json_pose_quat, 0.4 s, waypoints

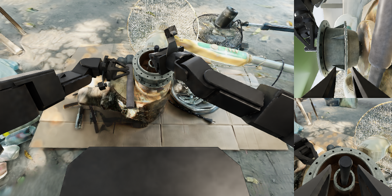R 606 -11 415, 77 54 -35, 57 -82 -3, 46. L 609 114 320, -5 -100 -5, 1 5 -100, 27. Base. Camera 219 23 760, 50 0 -87, 0 -100 0
{"right": {"position": [0.606, -0.011, 0.415], "rotation": [0.181, -0.787, -0.235, -0.541], "gripper": 0.046}, "left": {"position": [0.609, 0.114, 0.320], "rotation": [0.015, -0.022, -0.723, 0.690], "gripper": 0.027}, "base": [0.000, 0.000, 0.000]}

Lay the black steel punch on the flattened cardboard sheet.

{"right": {"gripper": 0.045}, "left": {"gripper": 0.028}}
